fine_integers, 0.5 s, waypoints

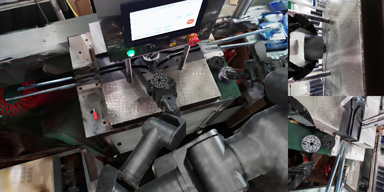R 350 -220 459, 60 9 -79, 13 -99 -1, 105. L 413 156 504, 84 -18 -51, 21 98 0, 74. Camera 28 394 1423, 35 -15 -93, -40 -92 0
34966,-21992,45928,-29192,-1876,-9912,10520,41253,15559,50425,2284,20949,-1278,7383

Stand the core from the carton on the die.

34970,-21986,45928,-29190,-1874,-9898,10520,54095,12647,51476,2163,20621,-1229,5952
